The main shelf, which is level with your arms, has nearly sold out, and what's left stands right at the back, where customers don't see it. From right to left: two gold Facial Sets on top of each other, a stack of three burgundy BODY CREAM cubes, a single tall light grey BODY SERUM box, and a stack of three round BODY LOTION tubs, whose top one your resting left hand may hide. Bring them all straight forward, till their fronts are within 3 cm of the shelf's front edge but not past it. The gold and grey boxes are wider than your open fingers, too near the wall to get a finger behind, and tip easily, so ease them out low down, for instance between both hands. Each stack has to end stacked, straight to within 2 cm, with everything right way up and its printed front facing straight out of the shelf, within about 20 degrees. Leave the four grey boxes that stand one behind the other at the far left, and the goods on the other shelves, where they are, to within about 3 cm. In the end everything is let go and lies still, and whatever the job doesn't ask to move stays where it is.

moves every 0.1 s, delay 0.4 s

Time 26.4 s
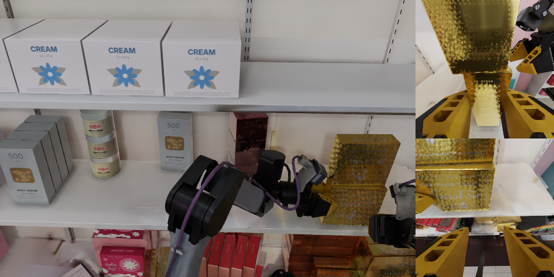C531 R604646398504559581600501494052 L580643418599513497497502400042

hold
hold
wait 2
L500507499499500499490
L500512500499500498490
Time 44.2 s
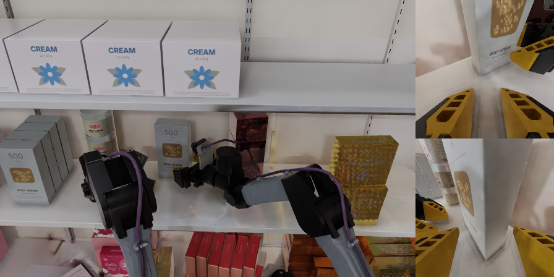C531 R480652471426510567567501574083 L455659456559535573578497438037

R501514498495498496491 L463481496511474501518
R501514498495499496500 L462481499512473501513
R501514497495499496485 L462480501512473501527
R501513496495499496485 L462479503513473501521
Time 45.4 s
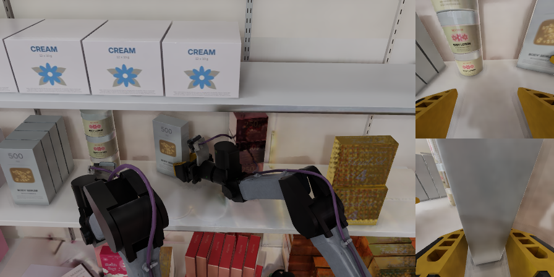C531 R477652473421511560560500580049 L431653447497519598600503502092

R504457496 L475479527512486502500
R503449496502502502490 L480481521511490502500
R504445492502501502490 L487485512509493501500
R505441487503499503490 L491488508508495501500
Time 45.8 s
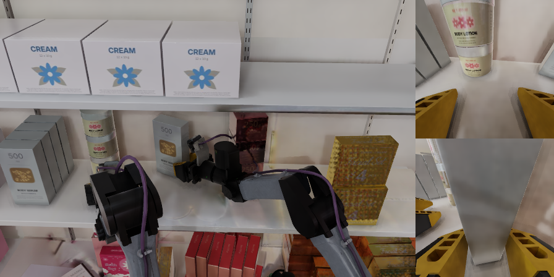C531 R477652473421511560560500580049 L428659457479518596598501521092

R506442478504497504490 L494489505507496501500
R506443469506495505490 L495489505507497501500
R506444457507491505490 L496489505507497501500
R506444450508487506490 L496489505507497501500
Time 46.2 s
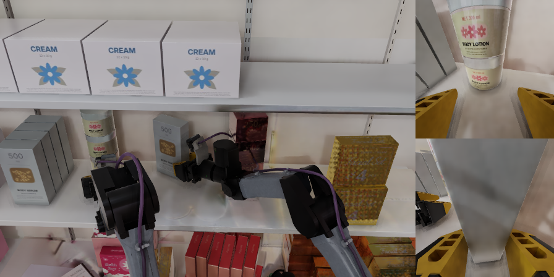C531 R477652473420514559559501580047 L424657462471514595596502529092

R504444458509488507490 L497489504506498501500
R501445455510487508490 L498490503505499501500
R500446450510485508490 L499492502504499501500
R499446453510486508490 L499496501
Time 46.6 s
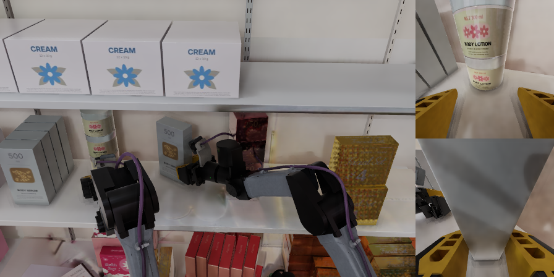C531 R480652467419519556557502582045 L423656462470513595595501530092

R498451450509485508490
R496456447508484508490
R496458448508484508490
R495462447507484508490 L500502500
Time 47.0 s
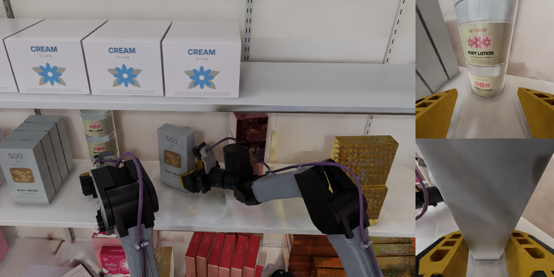C531 R482652457415520548549502587045 L422654463468507594595501532092

R495465449506484507490 L500502500
R496468449505485507490 L500502500
R495469456504487506490
R495471460504488506490
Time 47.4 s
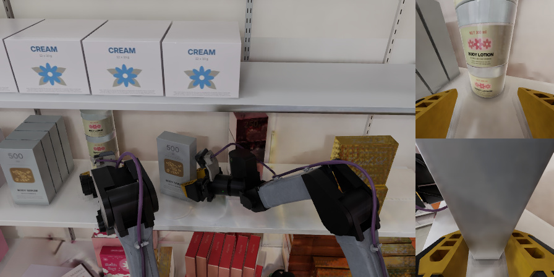C531 R483652447410520539540502591045 L422653463468507594595501532092

R495472463503489506490
R496474463503489505490
R496474464502489505490
R495475465502490505490
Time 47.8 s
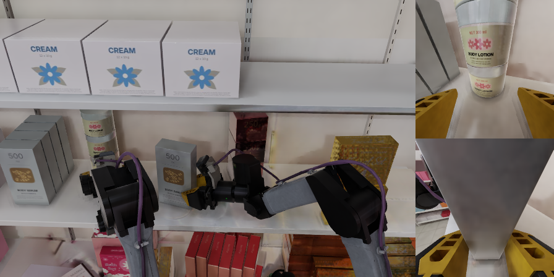C531 R483652439407518532532501595045 L422653463468507594595501532092

R495476468502491505490
R495477468502491504490
R495478468502491504490
R496479466501490504490
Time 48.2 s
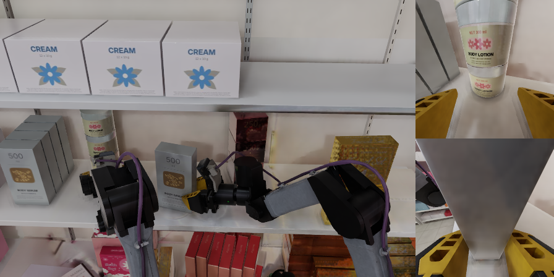C531 R484652435406517528529501596045 L422653463468507594595501532092

R496479468501491504490
R495479470501491504490
R495479473501492503490
R495479474501492503490
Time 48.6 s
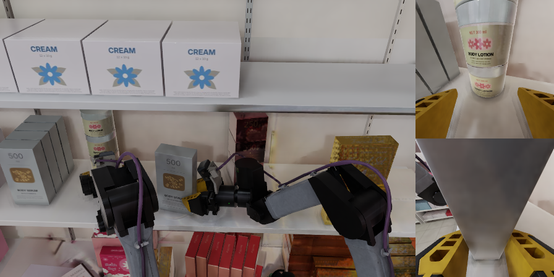C531 R484652433405517526527501596045 L422653463468507594595501532092

R495479474501493503490
R495479474501493503490
R495479477501493503490
R497479487502496504490
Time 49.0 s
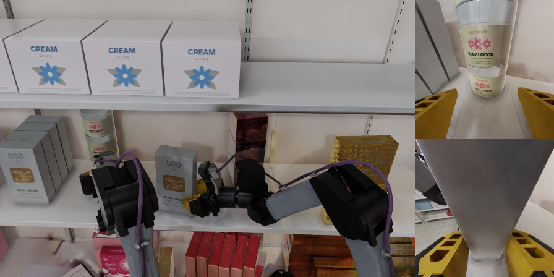C531 R484652432405516525526501597045 L422653463468507594595501532092

R500479497503499504490
R503480506504502504490
R503480508505503504490
R503480509506503504490
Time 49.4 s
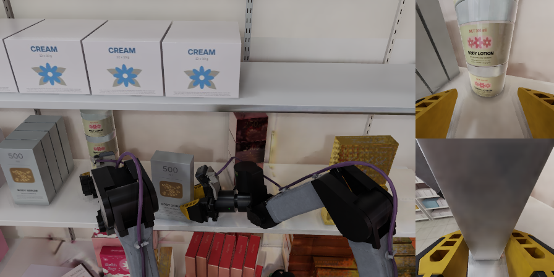C531 R482652425403518518519503598045 L422654463468507594595501532092

R503481508507503504490
R502482507507502504490
R500485506506502503490
R500488506505502503490
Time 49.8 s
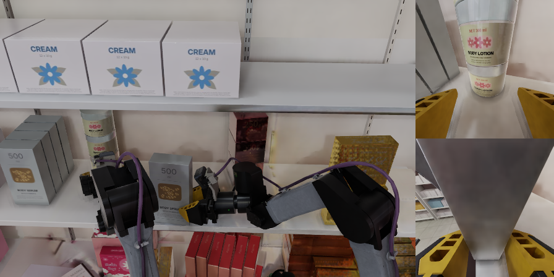C531 R482652423403518515517506598045 L422654463468507594595501532092

R500491506505502502490
R500493506504502502490
R500495505503502501490
R500496505
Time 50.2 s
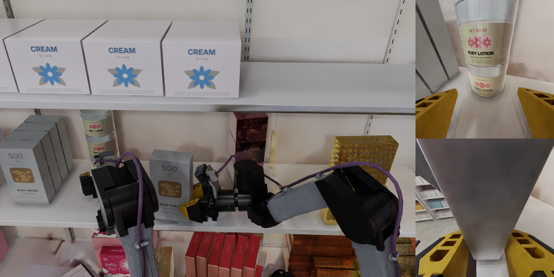C531 R482649423403516516517504599045 L422654463468507594595501532092

R500498504
R500498503
R500498503
R500498502
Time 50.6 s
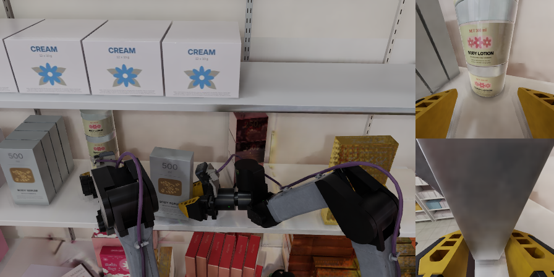C531 R482648423402514517517502598045 L422654463468507594595501532092

R500498501
R499498501
hold
hold
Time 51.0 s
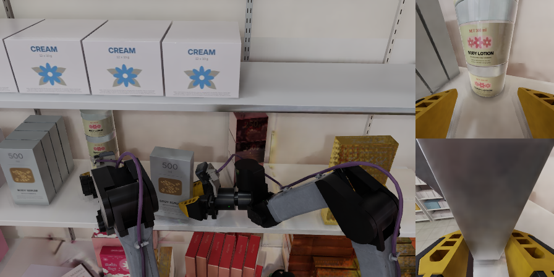C531 R482648424403514518518501598045 L422654463468507594595501532092

hold
R500502499
R500502499
R500502499
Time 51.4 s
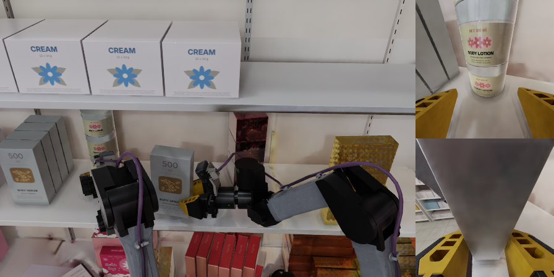C531 R482647424403514518519500598045 L422654463468507594595501532092

R500507499499496500490
R500513499499493500490
R500519498498489499490
R499527497498485499490
R497536495496485498490
R496548493494487496490
R497552492493490495490
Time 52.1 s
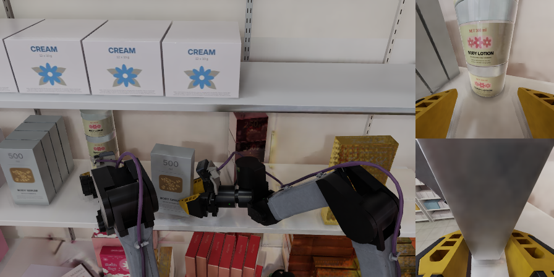C531 R482645425402513517517500598045 L422654463468507594595501532092

R497550492493493495490
R498545494493495496490
R499543494493495496490
R500544493492496495490
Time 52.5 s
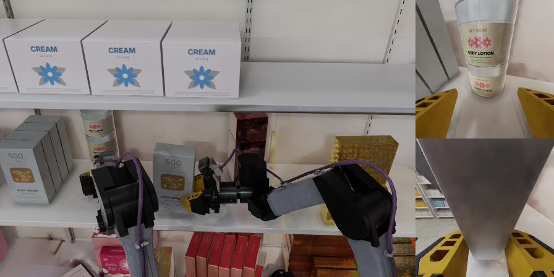C531 R482646426401511509508497600045 L422654463468507594595501532092

R500546493490496494490
R501546493490496494515
R501546492489496494515
R501544493489497494532
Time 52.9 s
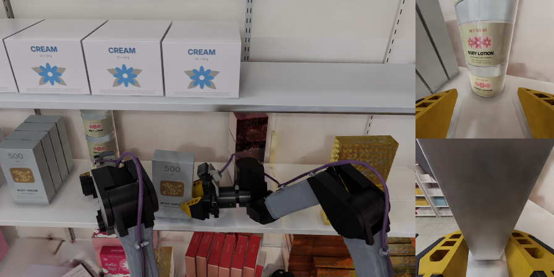C531 R482650426401512507507498600045 L422654463468507594595501532092

R503555492484497490521
R506560491481498488524
R509559491481498487514
R517555491481498487508
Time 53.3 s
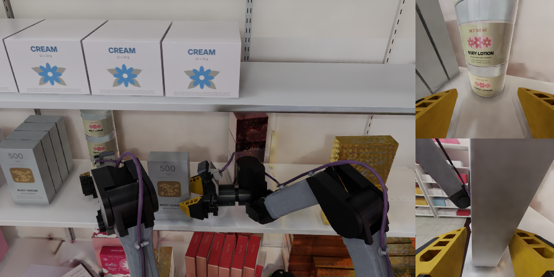C531 R481646426400507506506492600063 L422654463468507594595501532092

R524550491481498487500
R533545489482498488500
R538546486482497488500
R534555487479501488500
